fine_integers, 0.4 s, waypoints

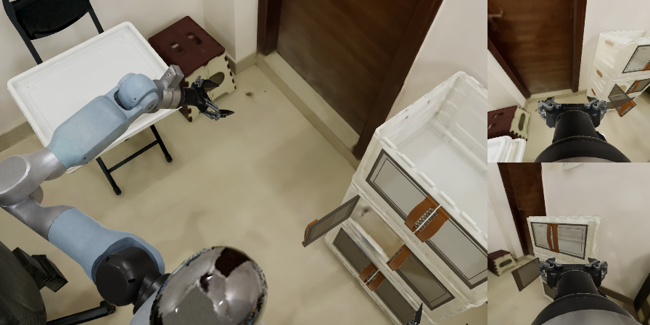R 419 -339 723, 93 24 -28, 25 -97 -1, 104. L 541 444 736, 75 -31 -58, -40 -92 -2, 104. Camera -39 -117 1831, 36 31 -88, 65 -76 0
41906,-33925,72254,-23787,-2989,-17754,10360,54131,44444,73642,26017,-5529,13393,10360

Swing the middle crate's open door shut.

41906,-33925,72254,-23787,-2989,-17754,10360,55178,40238,71511,25549,-7554,13148,7326
